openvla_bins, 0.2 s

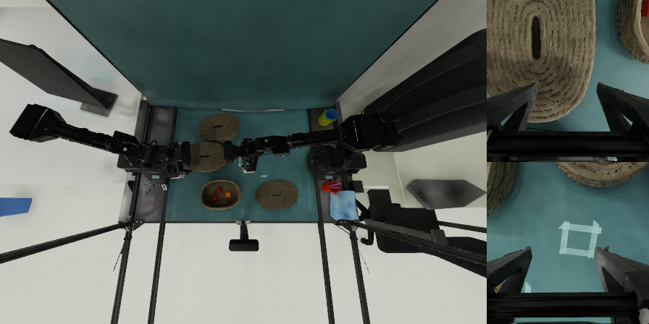R -1 -9 675, -30 24 92, -10 -97 22, 66. L -260 5 650, 31 16 94, 11 97 -20, 65. Camera 786, 1 -21 -98

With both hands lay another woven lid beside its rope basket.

112 121 131 127 125 129 255 110 121 130 128 128 128 255
